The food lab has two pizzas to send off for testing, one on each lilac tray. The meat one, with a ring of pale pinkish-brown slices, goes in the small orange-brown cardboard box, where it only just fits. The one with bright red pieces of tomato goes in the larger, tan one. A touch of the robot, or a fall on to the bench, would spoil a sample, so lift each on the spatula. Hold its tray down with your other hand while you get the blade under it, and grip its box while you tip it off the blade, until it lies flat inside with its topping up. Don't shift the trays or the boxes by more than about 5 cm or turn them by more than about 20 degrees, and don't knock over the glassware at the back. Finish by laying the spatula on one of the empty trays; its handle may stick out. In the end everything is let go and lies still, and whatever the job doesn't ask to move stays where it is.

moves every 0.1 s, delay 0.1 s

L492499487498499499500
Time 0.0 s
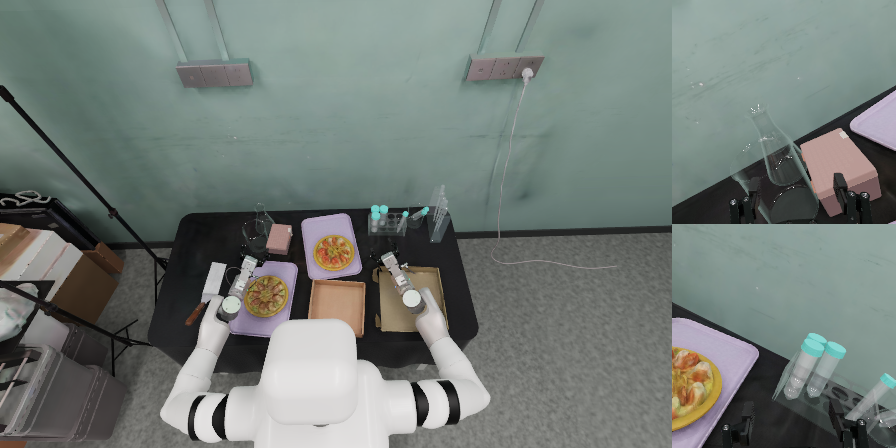C555 R539787425465510593586466537071e587762291 L422784423521508597591534478070e392762280

L484498474495498498500
L482499472495498498500
L483499471496498498500
L481499469495497498500
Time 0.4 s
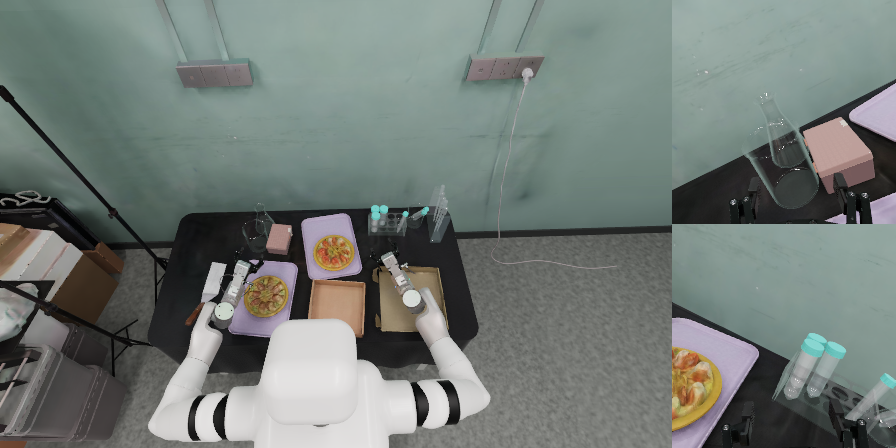C555 R539787425465510593586466537071e587762291 L416783412518513597593529478070e387759272

L481499468494497498500
L482499468494498498500
L481499468494498498500
L480499469495498499500
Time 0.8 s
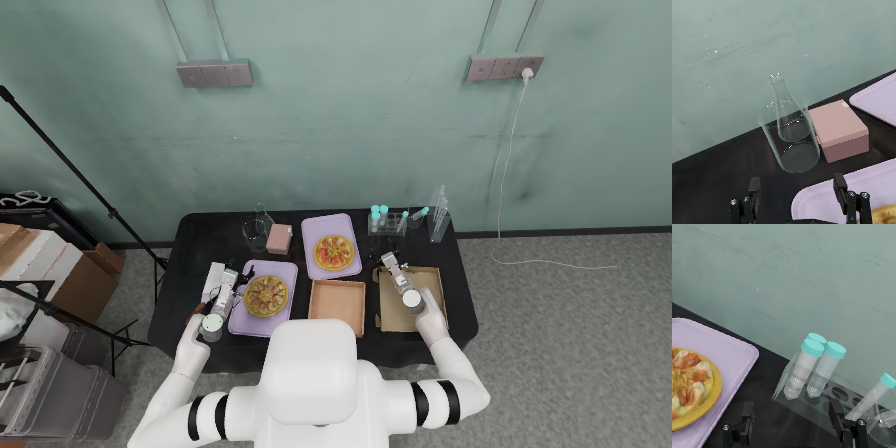C555 R539787425465510593586466537071e587762291 L409783401516519597595524480070e381753262

L481499468495498499500
L481500467494498498500
L482499468494498498500
L482499468494498498500
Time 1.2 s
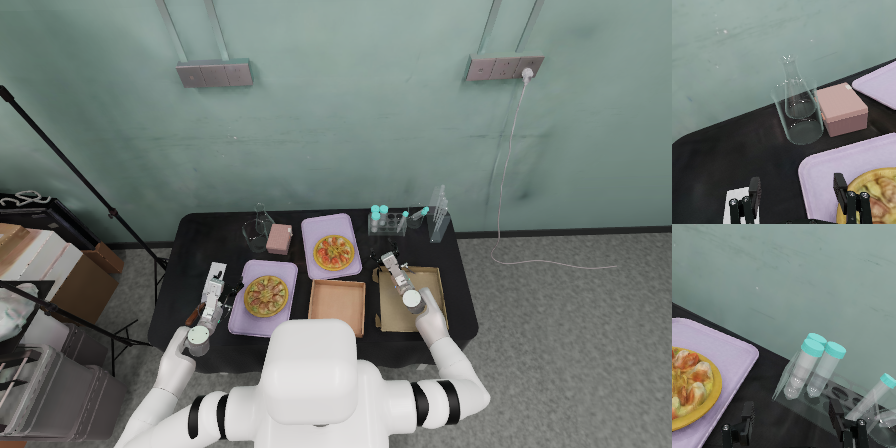C555 R539787425465510593586466537071e587762291 L401782389513526596596520481070e376744251

L482500467494498498500
L482500468494498498500
L481500468494497498500
L481500467494497498500
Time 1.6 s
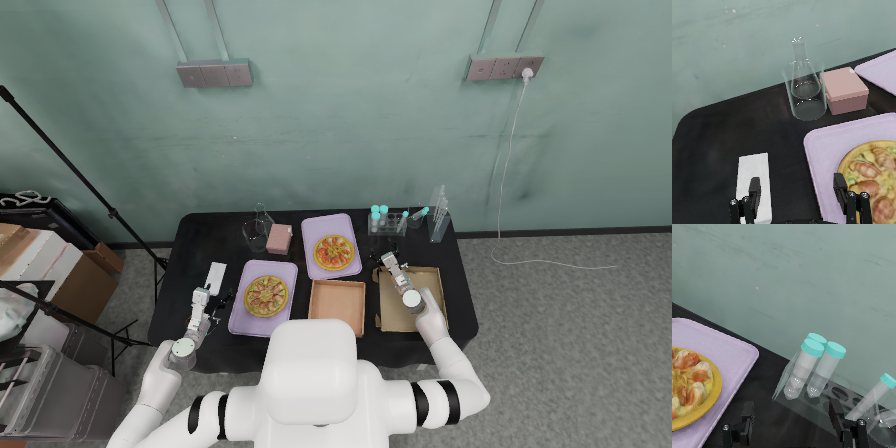C555 R539787425465510593586466537071e587762291 L394781376511533594597515483070e375734240

L481500467494498498500
L480499468494497498495
L480499468494497498495
L481499468495497498500
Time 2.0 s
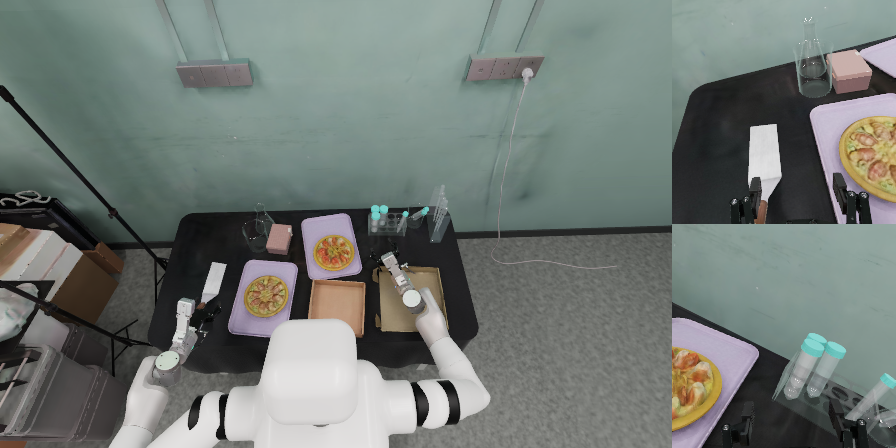C555 R539787425465510593586466537071e587762291 L387780363509540591598510485068e379728228

L480499468495497498500
L480499467494497497500
L480498468494497498500
L480498469494497498500
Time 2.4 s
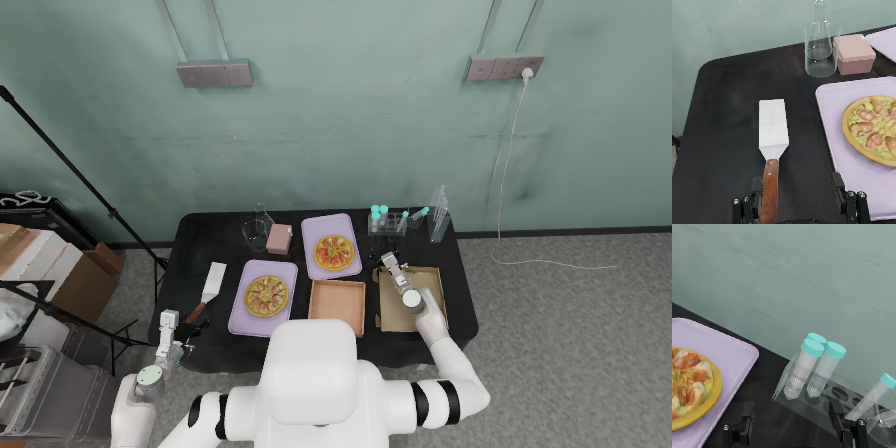C555 R539787425465510593586466537071e587762291 L379779350508547588599505488066e386724218

L481498471495497498500e523502481
L483499475496497499500e523508484
L485497482498497499500
L491503494498499499494
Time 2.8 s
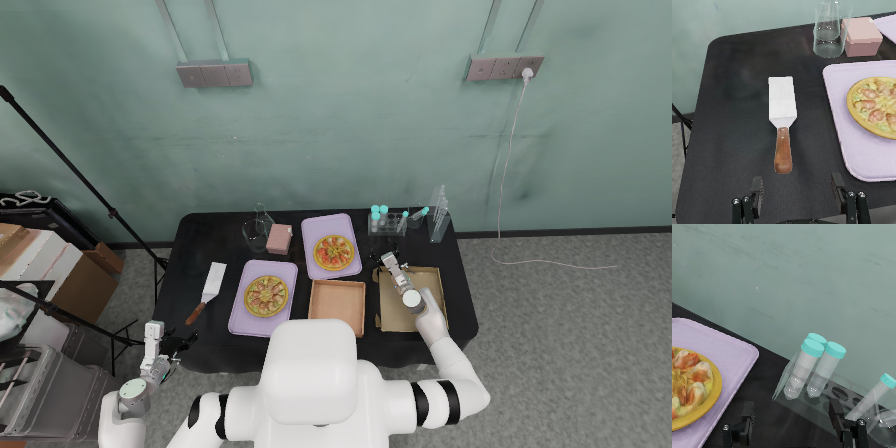C555 R539787425465510593586466537071e587762291 L373779339507552585600502491066e394723212

L494509502498499499494e501514504
L498509506e501518506
L498506507
L499506505
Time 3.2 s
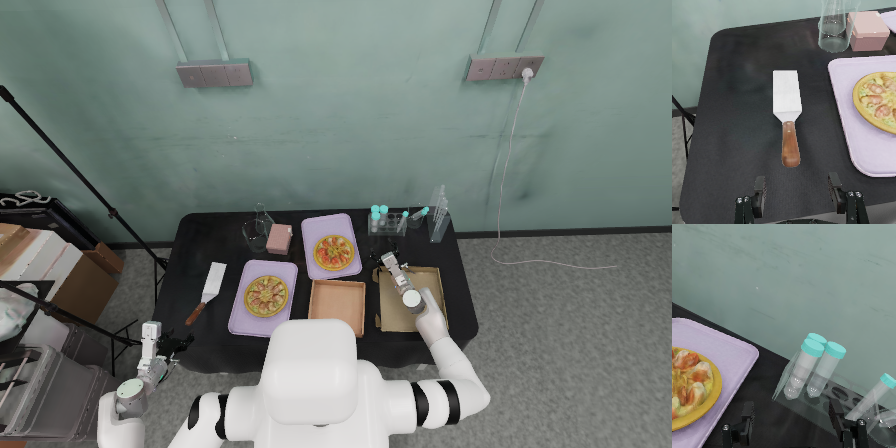C555 R539787425465510593586466537071e587762291 L371782340506554584600501492060e394726213

L498506505
L498506505499500500500
L498506505
L499504503
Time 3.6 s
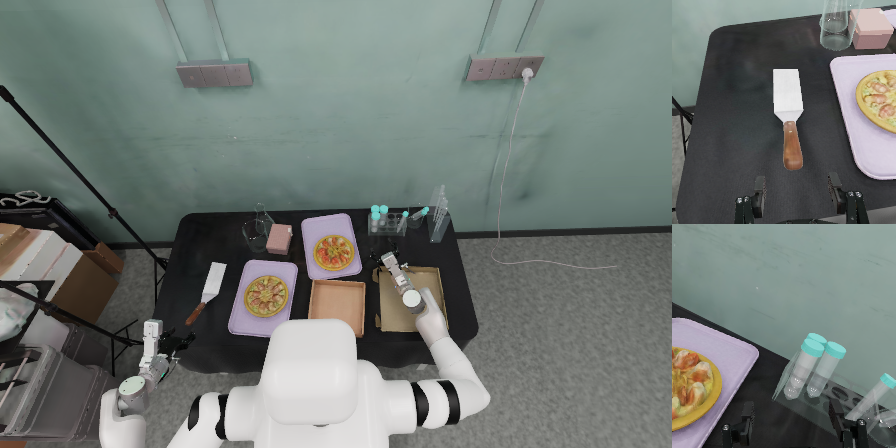C555 R539787425465510593586466537071e587762291 L371784342506554584600500492060e393728214

L499502501
hold
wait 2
L500509511500499500491
L501515520500499500491
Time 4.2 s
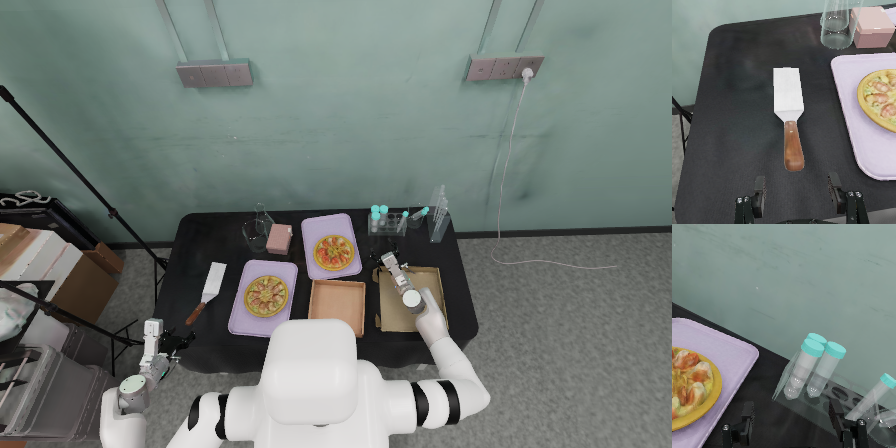C555 R539787425465510593586466537071e587762291 L370786344505555584600501493057e391729216

L503511517500500499494
L502509514500501499492
L502510514500500500493
L502508514
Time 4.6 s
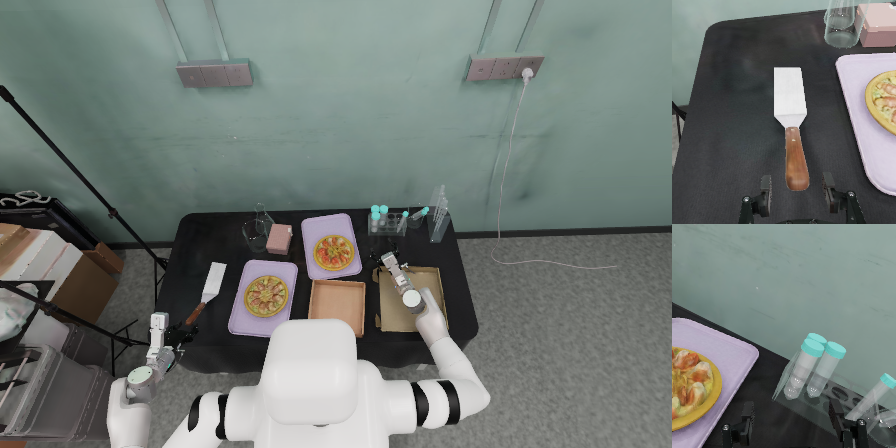C555 R539787425465510593586466537071e587762291 L371790349506555584600500493048e388732221

L502504509
L501504507500500500494
L500505506500500500494
L501504506
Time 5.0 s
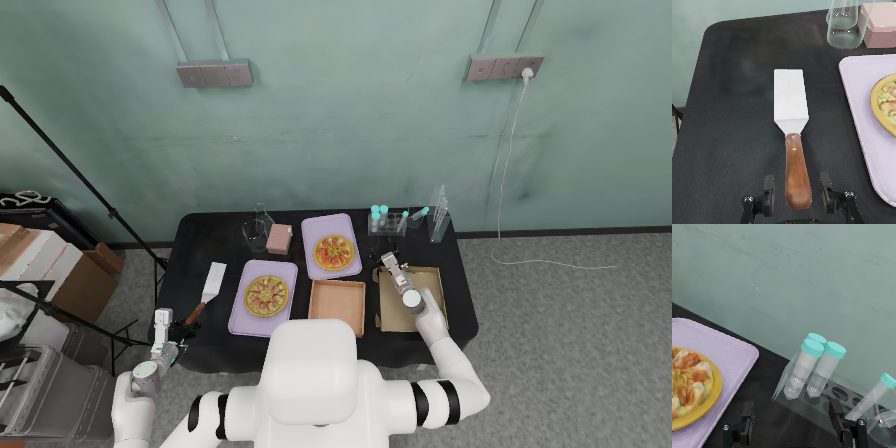C555 R539787425465510593586466537071e587762291 L371793353506555584600500493041e386735224

L500503506
L501504507
L500504507
L500502504
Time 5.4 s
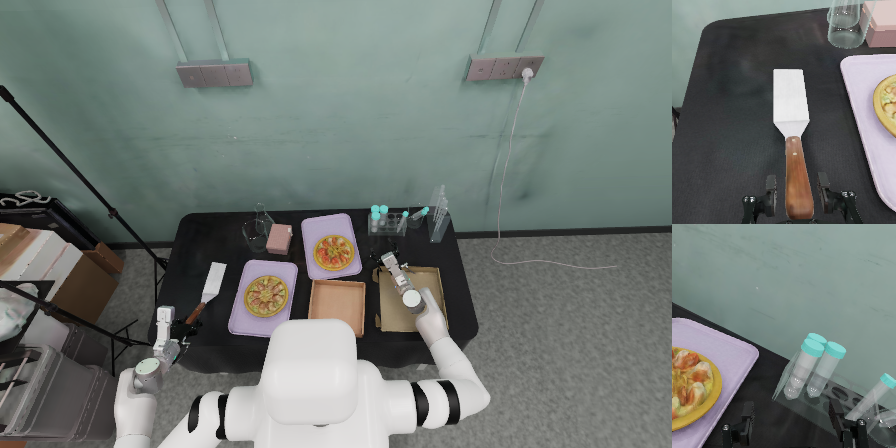C555 R539787425465510593586466537071e587762291 L371794356506555584600500493040e385736226

L500500502500500500461
L500500500500500500460
L500500500500500500474
L500500500500500500480
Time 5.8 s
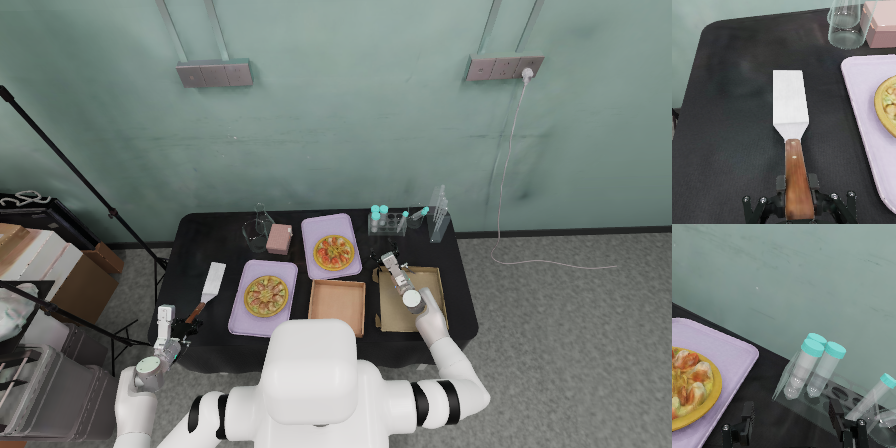C555 R539787425465510593586466537071e587762290 L371794356506555584600500493022e384735227

L500500500500500500480
L500500500500500500480
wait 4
R487501492497498499487 L501486496499501500490
R475502483495497499487 L502472493
R471501480495496499491 L503467494500502500490
R472504480494496499484 L505471486499504500490
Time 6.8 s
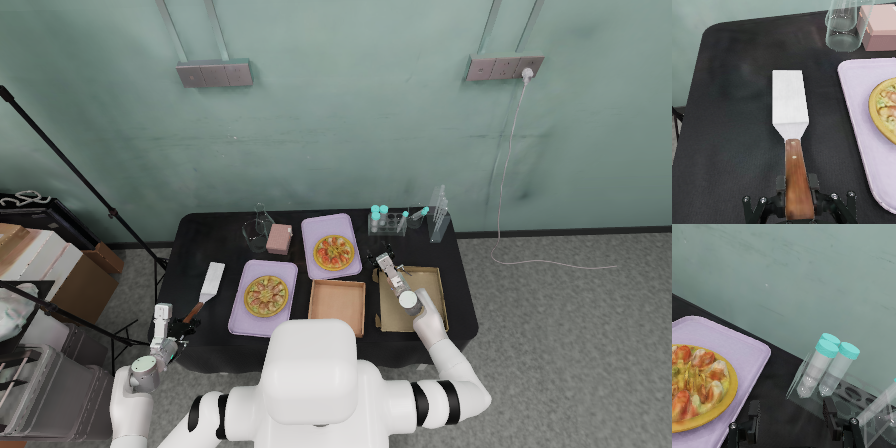C555 R532787420462516591585467541058e588762289 L372787354507556583600500492022e385732224

R471503479494496498485 L506475478498505501490
R469502478494496499490 L507477475498505501490
R468502478495496499486 L508482471497506501490
R469502479494496499488 L509486468496507502490
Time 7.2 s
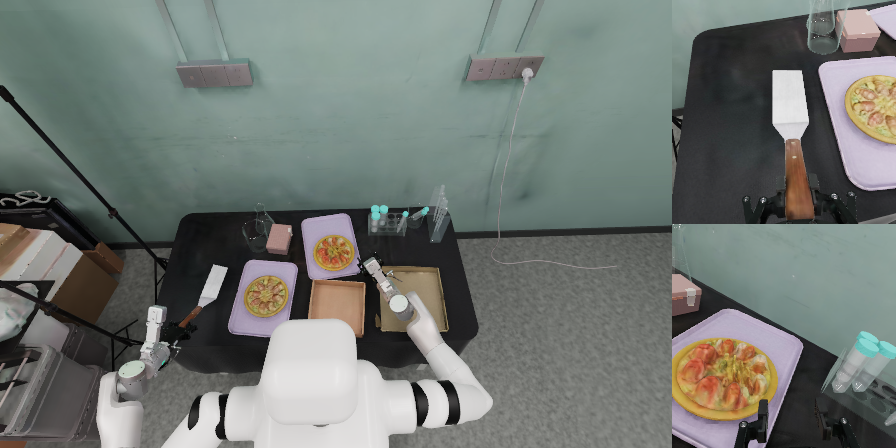C555 R520789412458525587582468548040e588762287 L375778344514559580599500483022e389726217

R468502479494495499493 L508488467496507502490
R468501479494495499491 L510488467496507502490e522495481
R467502478494496499492 L510488467496507502490e525501483
R467501478494496499495 L510486470498507501490
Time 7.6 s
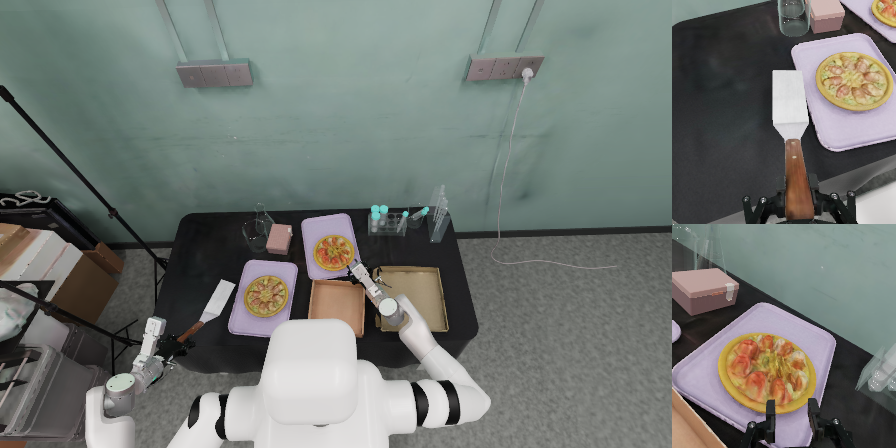C555 R510790405454533583578471555029e587763286 L379774332520564574596501474022e395722211

R468501478494496499492 L510489469497507501490
R468500479495495499492 L511492467496507502490e523499487
R468499481495495499495 L512493468496508502490e525506489
R468500481495496499492 L512497473497507501490
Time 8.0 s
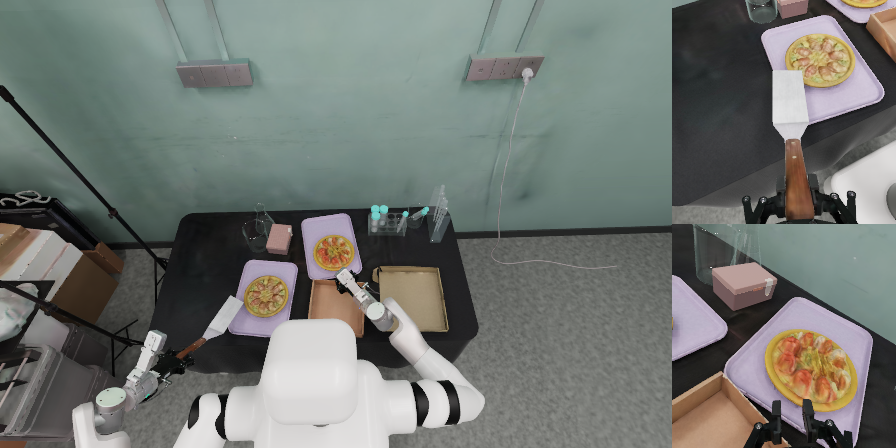C555 R498792395451541576574474562020e584765287 L384771319527568568593500463022e404719205

R467499480495496499492 L512503473497507502490
R468499480494496499495 L513507472496507501490e519497492
R468499481495496499494 L507504483498504500490e513505496
R467499480495496499495 L502499497
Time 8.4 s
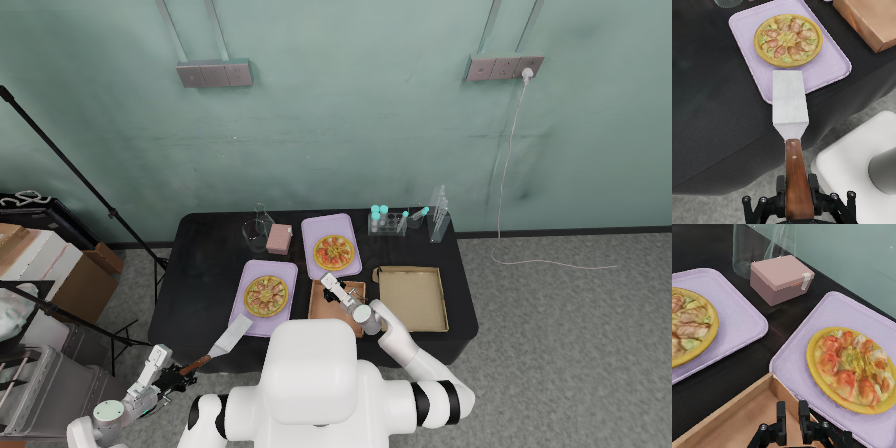C555 R486793387448549570570478568011e579767288 L389772308532572561589500454022e411719202

R468500480494496499500
R468498481495496500494
R467499480495496500494
R467500479494495499500
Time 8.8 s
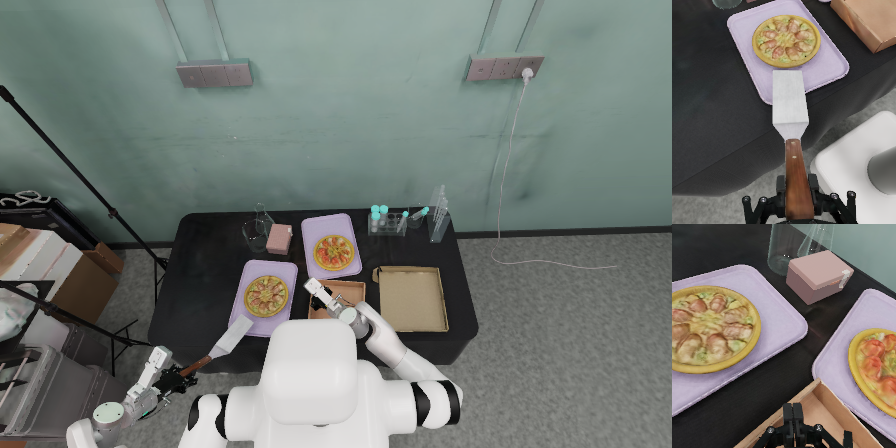C555 R473794378446556562566482573000e572770290 L389772307533572562589500454022e412720202

R468499480494495499500
R468500481494496499500
R468501480494496499500
R467501480494496499500
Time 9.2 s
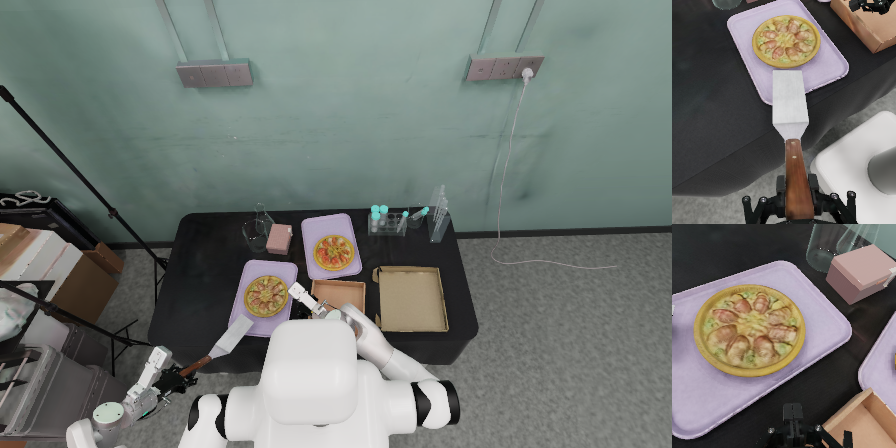C555 R461795370444563553561488579000e563772293 L389772307533572562589500454022e412720202

R468501480495496499500
R468501480495496499500 Le501505501
R470507481494496499500 Le501505501
R471512482494496500500e483499509
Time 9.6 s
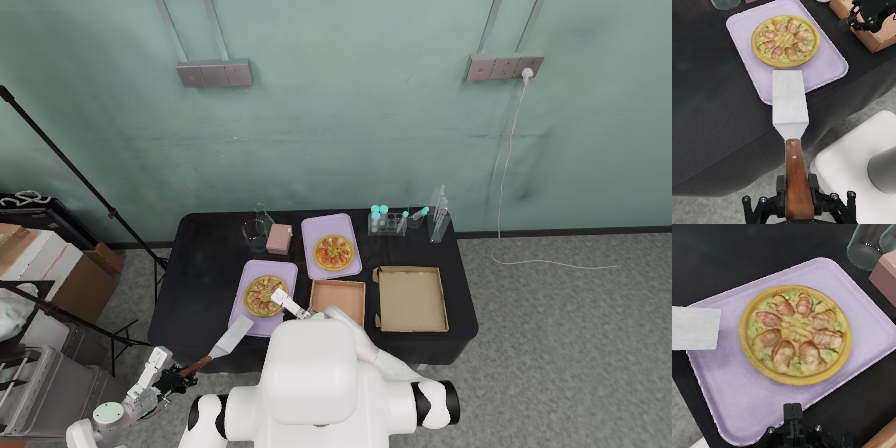C555 R449796361442568545556493583000e553773294 L389772307533572562588500453022e412720202

R475514484495497499500e487498509
R485508492498498498500
R489508494
R491512495499499500500
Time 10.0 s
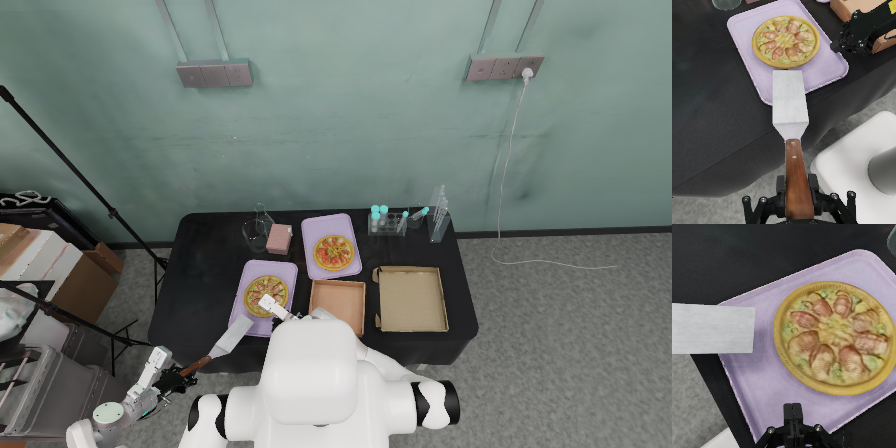C555 R441801355442571539553497585000e548772296 L389772307533572562588500453022e412721202

R492514494498499500500e500498507
R494512495e501497509
R497508499500499499500
R497507499
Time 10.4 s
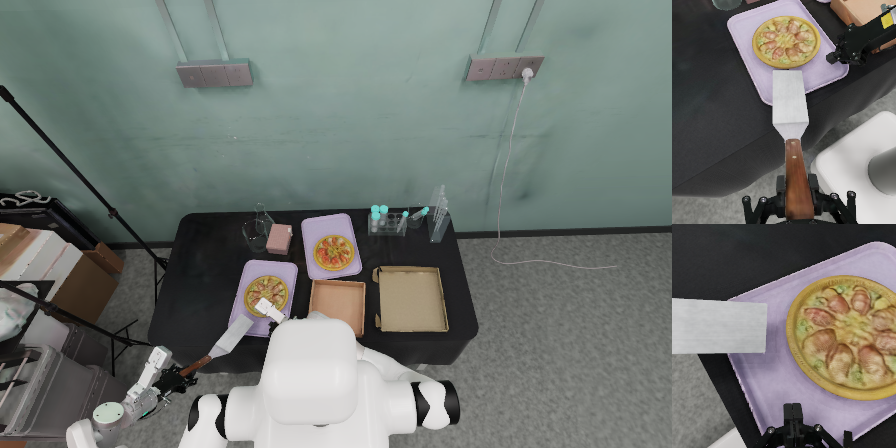C555 R438806353441572537552499585000e547772298 L389772308533572562589500453022e412721202

R496506498499499499500
R496506497
R496506497e502497509
R497505498e503496511
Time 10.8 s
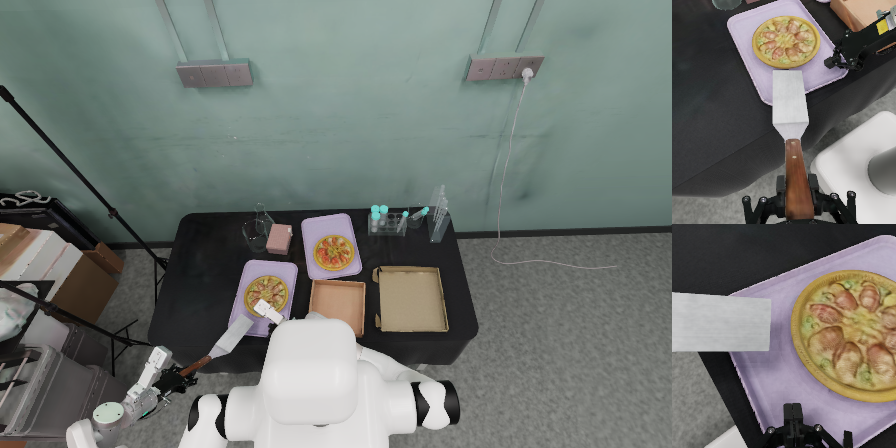C555 R436808352441573535551500586000e547772299 L389772308533572562588500453022e412721202

R500503502
R500500502
hold
hold
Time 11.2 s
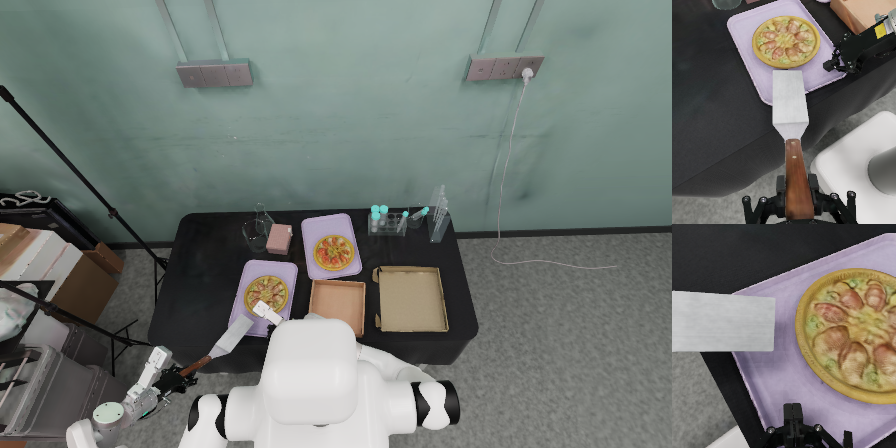C555 R436809352442573535551499586000e548771301 L389772307533572562588500453022e412721202

R501507500499500500500 L503510504
R502514500 L506519508
R502515500 L508518509
R502512500 L506514508
R501508500e505496509 L504511507
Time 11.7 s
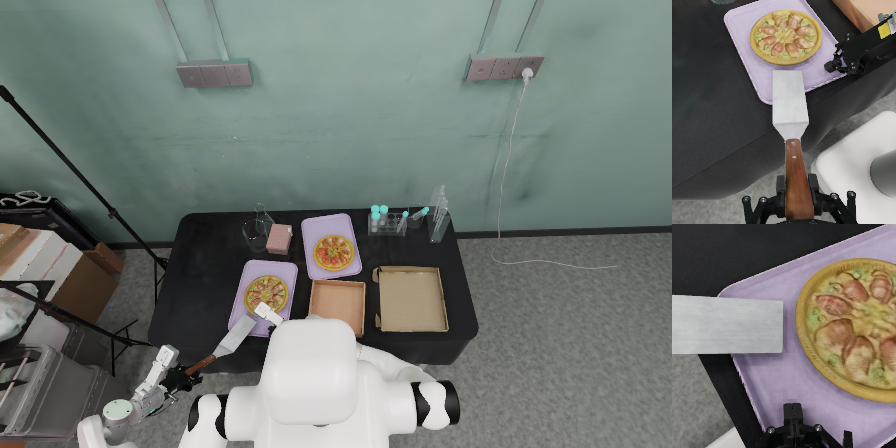C555 R436814352441573535551500586000e548771302 L391779310532572562589500454022e411723203

R501507500e505496510 L503509506
R502506502 L503508506502499500490
R503506501 L503509506503499499490
R504506500 L504510507503500498490
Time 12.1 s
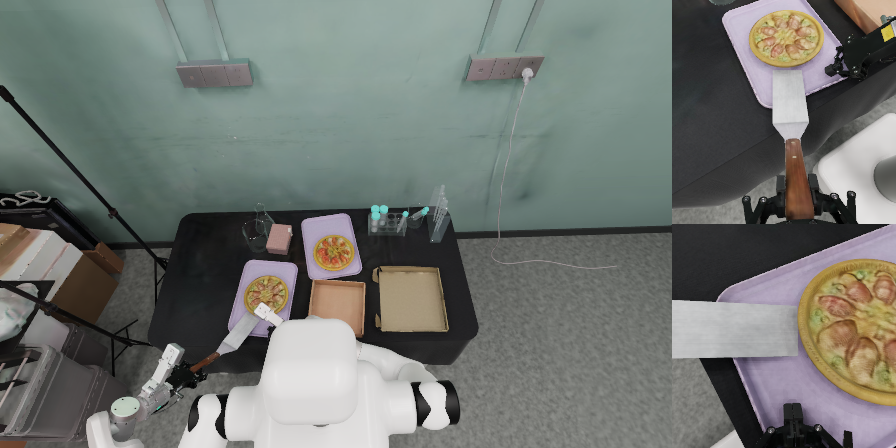C555 R435814352440572535551501586000e549770304 L392781313532571563589501454022e411725204

R504506500 L504511510503500498490
R504506500e504497507 L506510513503500498490
R504505500e504496508 L508510515504500498490
R504505500 L510509519504500498490
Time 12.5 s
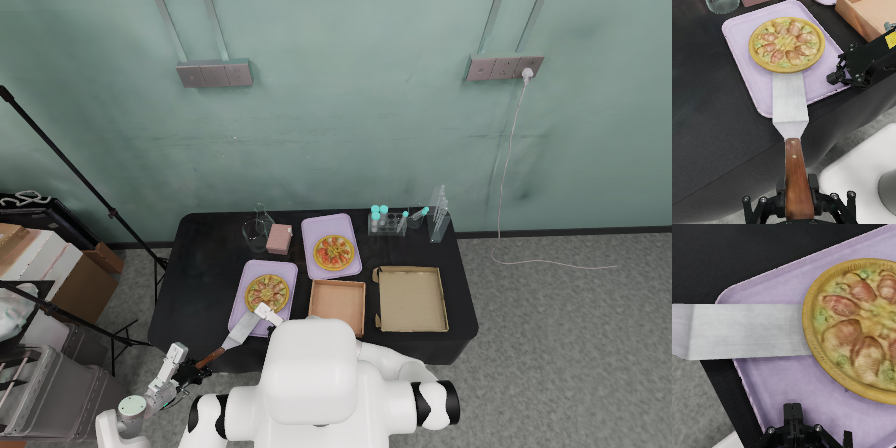C555 R435814352440572535551501586000e550769305 L395785317534567566589501454022e410729205

R503505500 L512508522503500498490
R503505500 L514506525
R504505500 L515504526502500499490
R504505500 L516501527
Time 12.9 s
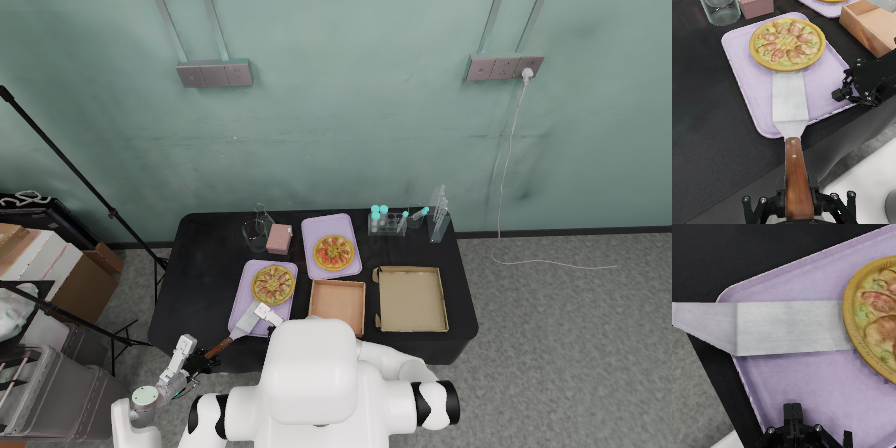C555 R435814352440572535551501586000e550769306 L399788326535564569589500454022e407735209

R503505500e503497507 L516499528
R503505500e504496508 L517498528
R504505500 L517498528
R504505500 L517498528
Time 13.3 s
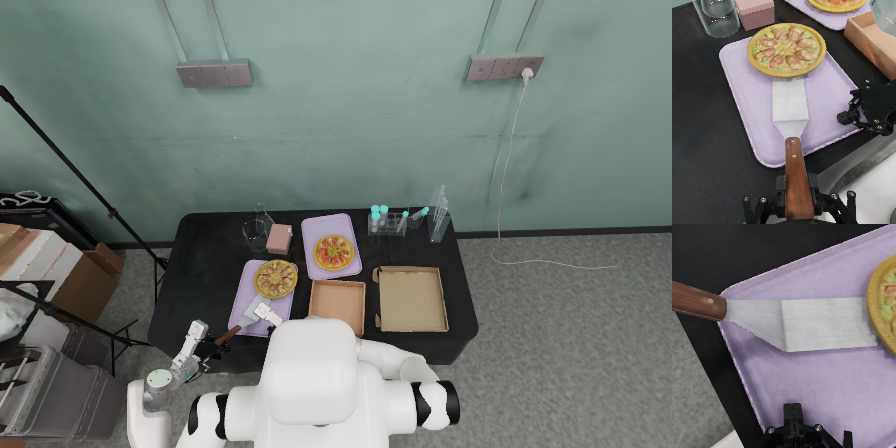C555 R435814352440572535551501586000e550768308 L405789338535563569589500455022e401742216

R504505500 L517498529
R504505500 L517498529
R503505500 L516498528
R504505500 L516498528
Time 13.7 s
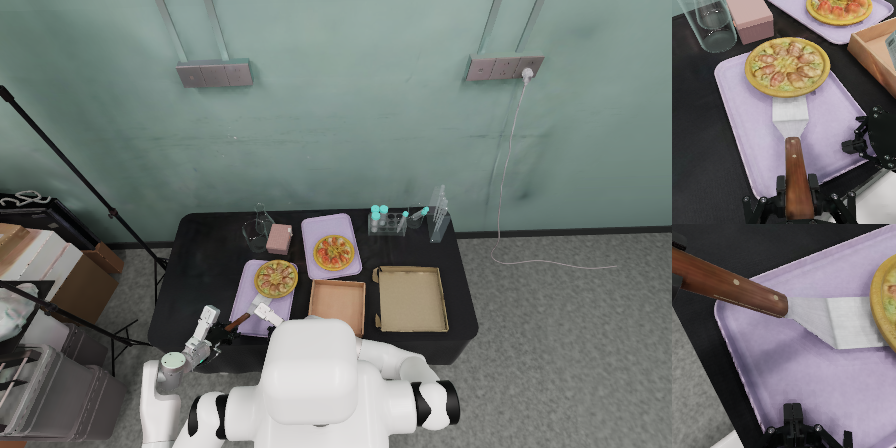C555 R435814352440572535551501586000e551768308 L411789348535563569589500455022e397747224

R504505500e503496507 L515499529
R504505500e503496508 L509497516502501499490
R504505500 L502495503504501498490
R506491500 L498493497505500497490
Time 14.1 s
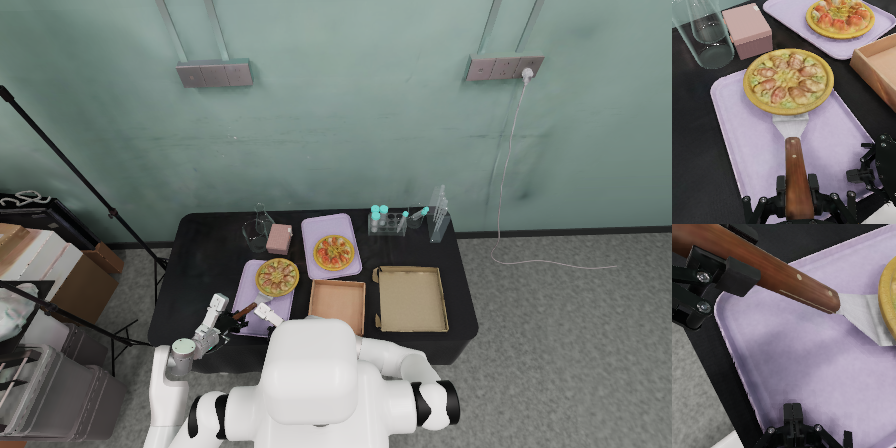C555 R435814352440572535551501586000e551767310 L415788356536562570589501454022e394752231

R509476499499499498500 L497492496505499497490
R506470500 L497493496504500498490
R511464500501497501514 L499482497503500498490
R520460499500496500507e521489514 L499470498
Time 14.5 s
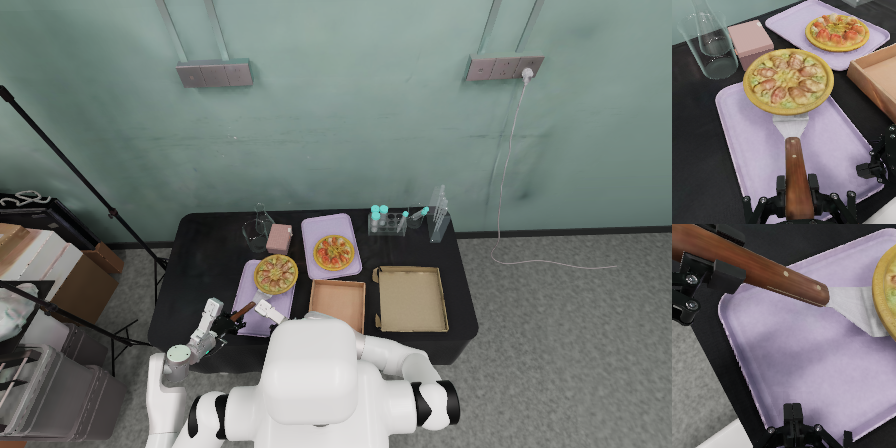C555 R440805351442575532549500587002e555765311 L414783354538556574589500454022e397751228

R528469500501495500506e532484517 L500473500
R534482502502494499500 L500483501
R534493499501495498500 L501489501
R533494499501495499505 L501493501
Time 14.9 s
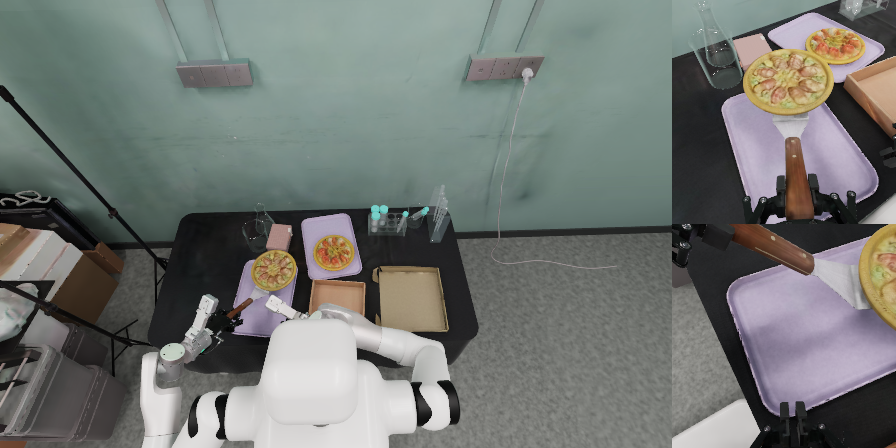C555 R451797350441576528543500590006e565760316 L414776354538556574589500455022e396751228

R535495498500494499505e542470514 L501496501
R534497500500495498500e539467514 L501498501
R535496502502494497507 L501498501
R536496499501494498506
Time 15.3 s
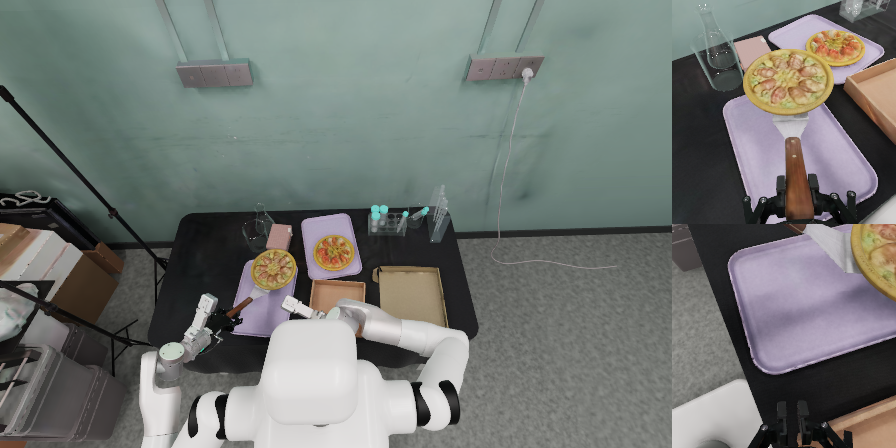C555 R464796349440577522535501594012e580751319 L414775354538555574589500454022e396751228

R534497500501495498500
R534497499501495498507
R535496498500494499506e532466495
R534497499500494498500e529468494
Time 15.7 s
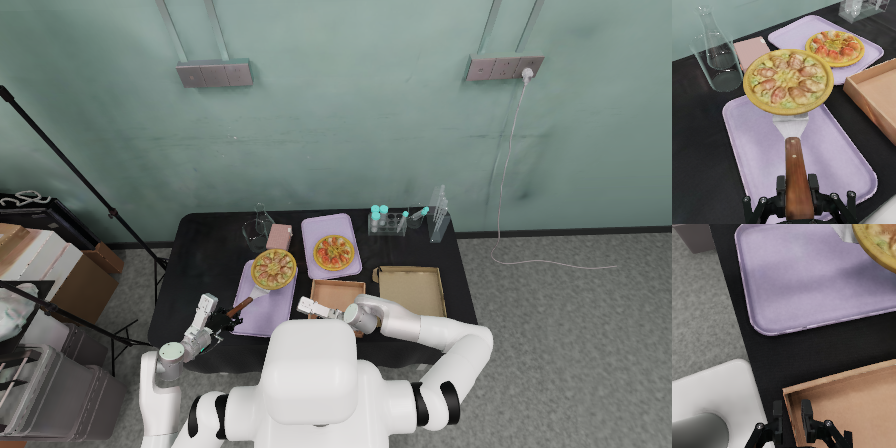C555 R477796347440578516527501596019e593740318 L414775354538555574589500454022e396751228

R536497501501495497507
R535496498501494499506 Le497496498
R533497498500495499500 Le497495498
R534499498500495498506 L499502499
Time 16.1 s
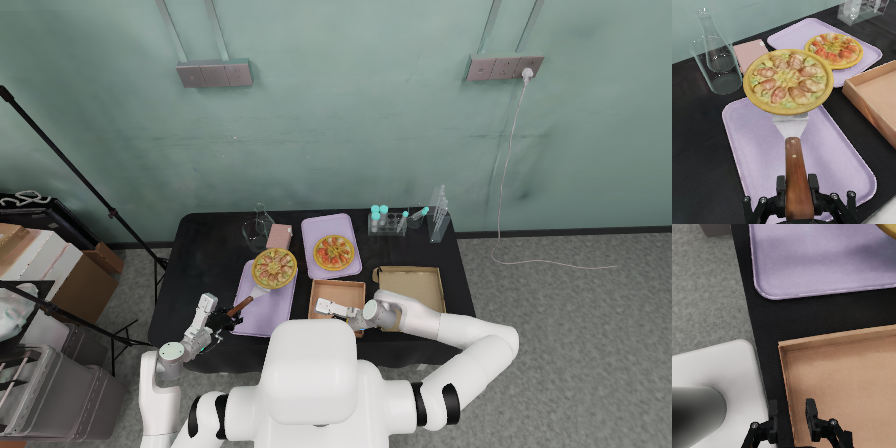C555 R493795346441580510518501598027e604728313 L414775354538555574589500454022e395750228

R533499498500495498505
R530499498500496498500
R519499499501497499500
R514502499501497499500
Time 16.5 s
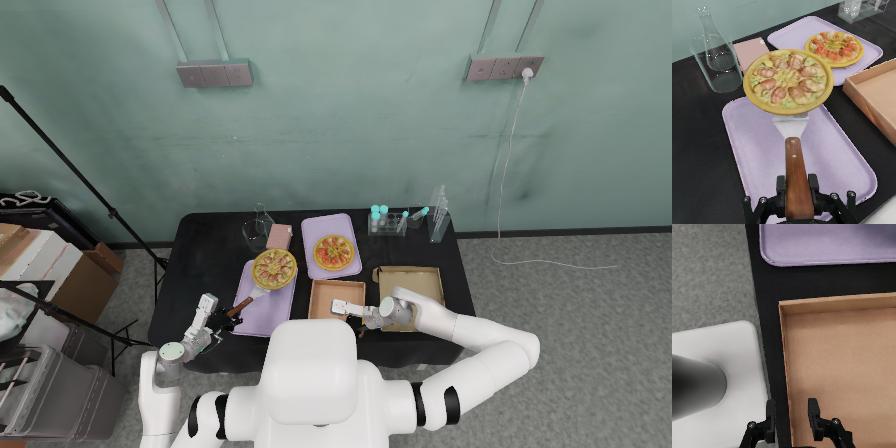C555 R503795346442581507512500599031e610721308 L414775354538555574589500454022e395750228

R512505498
R512506499500498500500
R509505498
R507504498499499499500
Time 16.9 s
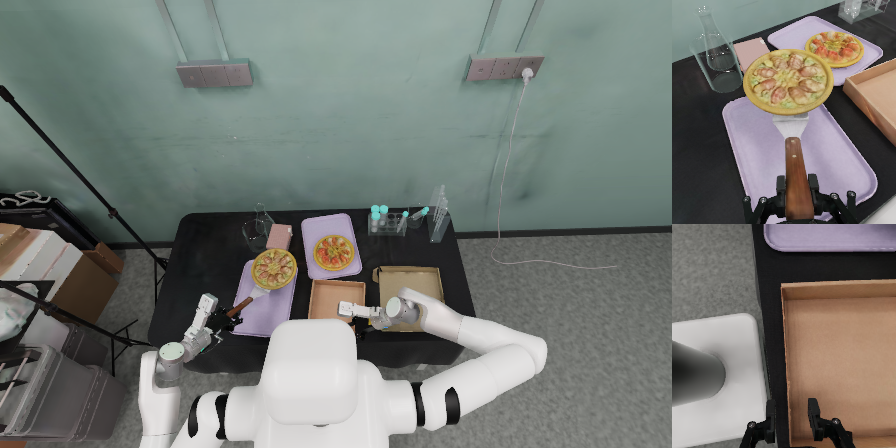C555 R509798346442582505509500600031e612719305 L414775354538555574589500454022e395750228

R506504498
R506503499500498500500
R506503499
R506503499
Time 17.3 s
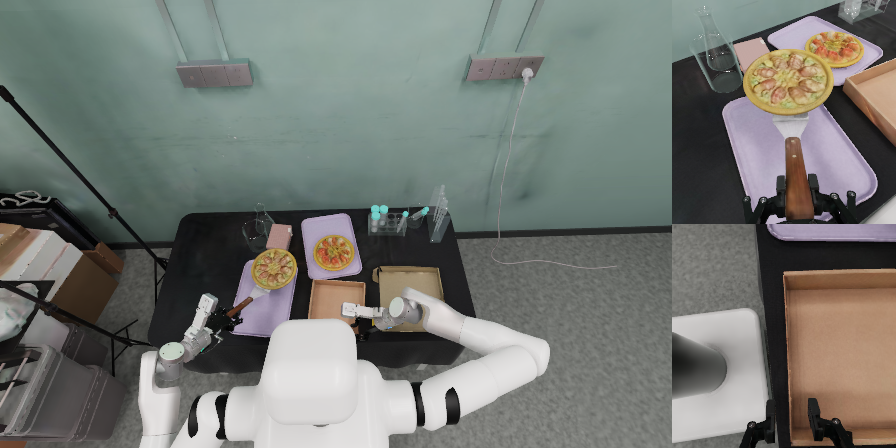C555 R511799345443582504507500600031e613718304 L414775354538555574589500454022e395750228

R503502499
R501501498
R499500498
R499500498
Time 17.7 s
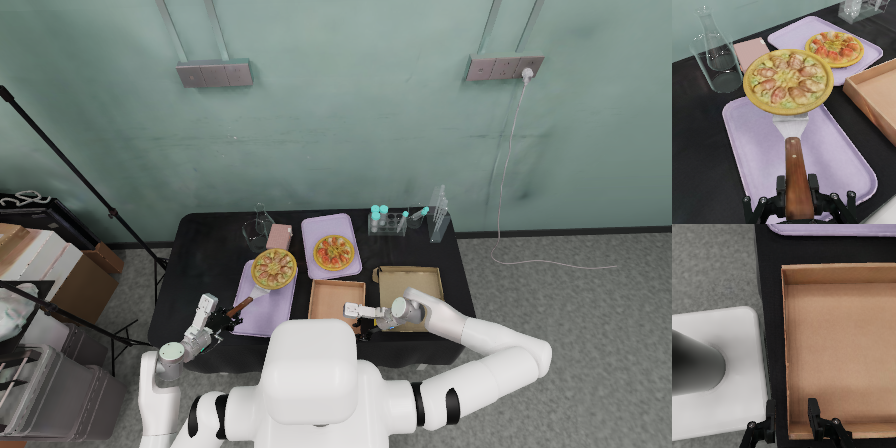C555 R512800345443582504507500600031e613718303 L414775354538555574589500454022e395749228

R499500498
R499500498
R499500498
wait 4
R500510498500499500500 L506500497500507500490
R500521497 L512499493500515500490
R501526498 L515500493499518501490
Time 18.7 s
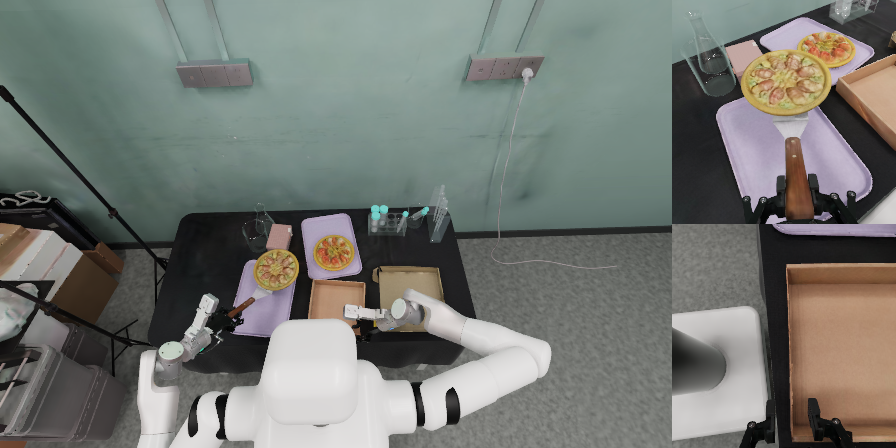C555 R512802345443582503505500600031e613719303 L417775353544554571585500447022e393748229

R500525499 L515500496499517501490
R500515500500500499469 L519500499500518501490
R500505500500500499469 L521501501500518501490
R500500501500500500481 L524502503499518501490
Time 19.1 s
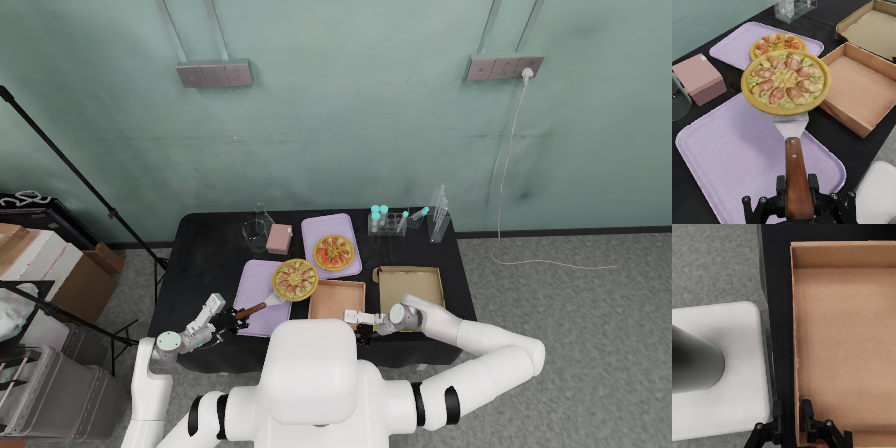C555 R512810344443582503505500600011e611722305 L424775352560555557569501427022e383744236

L526503504500519500490
L526504506500518500490
L523505506500514501490
L520503506500511501490
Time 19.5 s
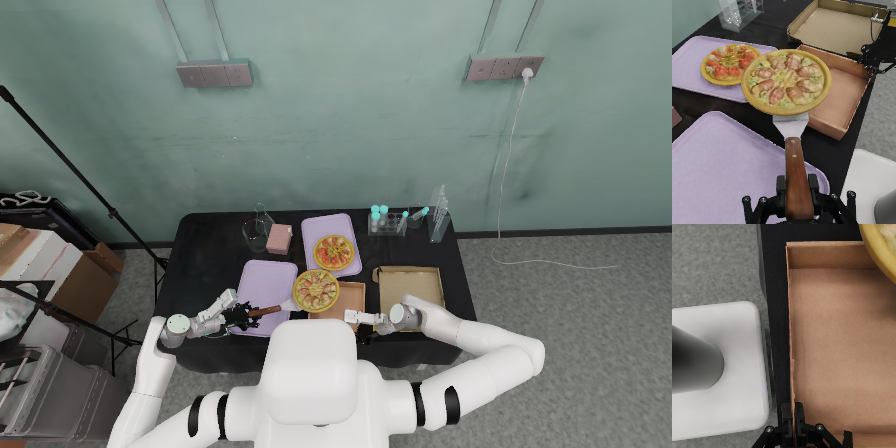C555 R512810344443582503505500600003e611722305 L435777353573556540548500412022e375741249

L511501503500506500490
L508500503500505500490
L510501503500505500490e494494515
L510500503500505500490e494494515
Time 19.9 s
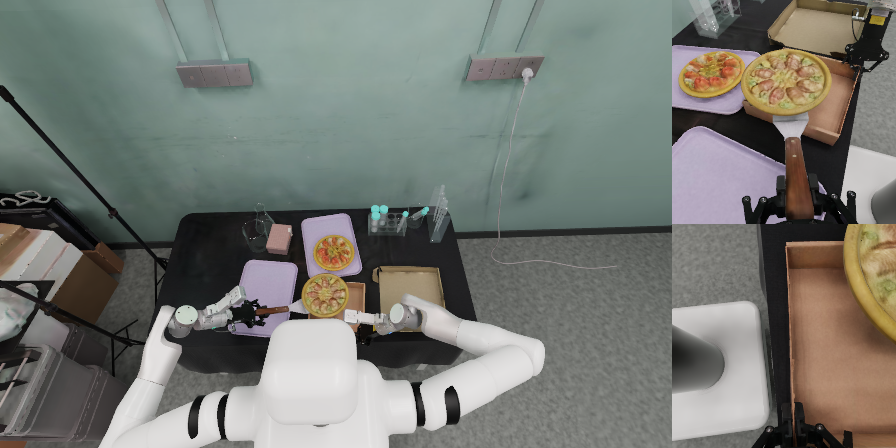C555 R512810344443582503505500600003e611722305 L440778355576556532539500408022e372740256

L507501503500504500490
L507501503500504500490
L507501503500504500490
L507500503501504500490
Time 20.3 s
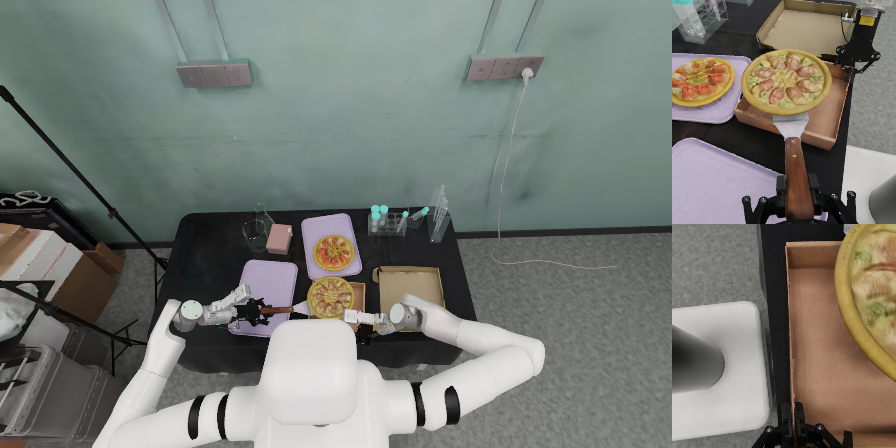C555 R512810344443582503505500600003e611722305 L443778355578556527533500406022e371739261

L506500502501503500490
L504499501e498496506
Le497495503
hold
